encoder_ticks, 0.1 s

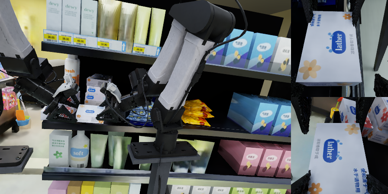R joints 17 70 9 19 -45 -55, 199 -47 50, 30 82 -49, 93 -15 32, 55. L joints -16 83 25 -6 50 78, 202 35 46, 5 -82 -57, -95 14 -29, 81. Camera -415 -3 282, 92 -32 -24, -29 -95 14
2237,2850,2146,2265,1531,1423,55,1871,2991,2334,1979,2620,2938,81

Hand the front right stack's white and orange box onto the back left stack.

2237,2850,2146,2265,1531,1423,49,1845,2997,2333,2032,2597,2892,75
